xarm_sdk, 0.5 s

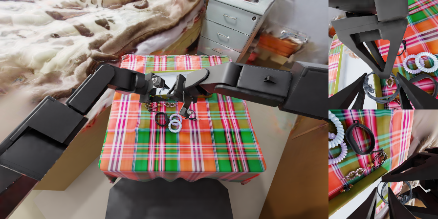R 547 0 109, 20 65 -73, 7 74 67, 17. L 554 19 110, 12 -81 -57, -92 13 -37, 46. Base. Camera 217 25 568, 50 0 -86, 0 -100 0
right.set_servo_cartesian([546.9, 0.0, 108.6, 137.6, 5.9, 169.4])
right.set_gripper_position(143)
left.set_servo_cartesian([553.7, 19.3, 110.0, -147.0, -47.2, -123.2])
left.set_gripper_position(392)
base.move(0.0, 0.0, 0.0)

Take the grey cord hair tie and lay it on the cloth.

right.set_servo_cartesian([540.7, -25.6, 123.1, 139.4, 2.3, 165.5])
right.set_gripper_position(186)
left.set_servo_cartesian([553.8, 19.6, 109.9, -146.9, -47.2, -123.3])
left.set_gripper_position(348)
